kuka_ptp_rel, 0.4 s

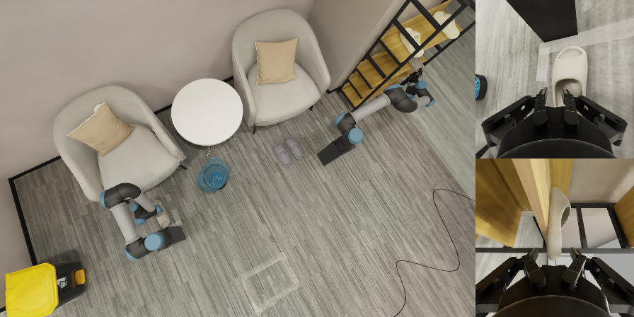R joints -271 -21 46 -24 -307 90, 270 -1799 -89, 60 -80 -1, 1 -1 100, 72. L joints -181 -13 127 -185 -113 -175, 271 882 -486, -31 -39 -87, -4 92 -40, 32. Camera -149 265 1869, 22 -11 -97, -46 -89 0

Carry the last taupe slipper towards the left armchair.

R: PTP_REL {A1 0.69, A2 2.63, A3 -5.55, A4 2.98, A5 0.70, A6 -0.04}
R: GRIP(72.0)
L: GRIP(32.5)
